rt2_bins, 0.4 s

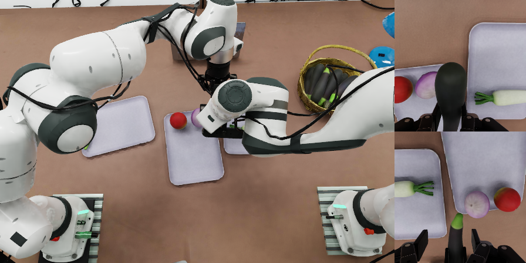R 327 -36 200, 31 2 -95, 4 100 3, 65. L 409 -32 166, -27 0 -96, -2 -100 1, 32. Camera -28 45 1025, 32 0 -95, -2 -100 0

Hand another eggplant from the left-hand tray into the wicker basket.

0 139 134 113 128 127 129 66 128 128 128 128 128 128 255
